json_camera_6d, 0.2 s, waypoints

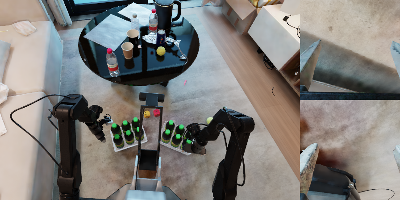R 252 315 1036, -1 54 84, 99 13 -7, 99. L -314 218 1083, -1 51 86, 63 67 -39, 99. Camera 1309, 2 -53 -85
{"right": {"position": [0.252, 0.315, 1.036], "rotation": [0.143, -0.835, 0.532, 0.990, 0.126, -0.068], "gripper": 0.099}, "left": {"position": [-0.314, 0.218, 1.083], "rotation": [0.777, -0.537, 0.330, 0.630, 0.671, -0.392], "gripper": 0.099}}

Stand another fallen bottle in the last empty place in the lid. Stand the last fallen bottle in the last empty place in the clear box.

{"right": {"position": [0.250, 0.321, 1.025], "rotation": [0.140, -0.840, 0.524, 0.990, 0.127, -0.060], "gripper": 0.099}, "left": {"position": [-0.328, 0.218, 1.076], "rotation": [0.772, -0.537, 0.340, 0.635, 0.668, -0.388], "gripper": 0.100}}
